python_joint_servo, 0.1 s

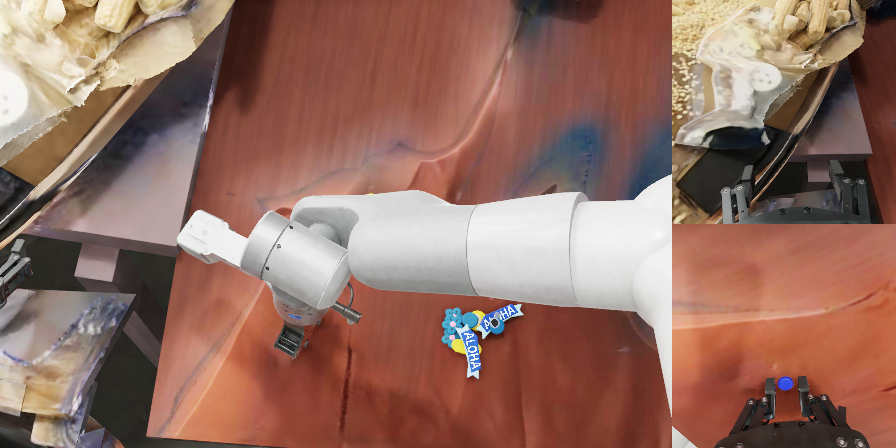R joints 73 7 -109 -73 122 56 -37, 373 20 14, 0 0 -100, 76 -65 0, 21. L joints 4 15 -21 -116 13 54 -51, 464 314 201, 78 -23 -57, -29 -96 -1, 70. Camera 119 36 1151, 30 -6 -95, -19 -98 0
right.servo_j([1.275, 0.130, -1.909, -1.277, 2.127, 0.984, -0.651])
right.gripper.move(0.021)
left.servo_j([0.066, 0.265, -0.364, -2.032, 0.224, 0.945, -0.896])
left.gripper.move(0.070)

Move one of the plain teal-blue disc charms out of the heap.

right.servo_j([1.274, 0.126, -1.911, -1.280, 2.125, 0.982, -0.654])
right.gripper.move(0.028)
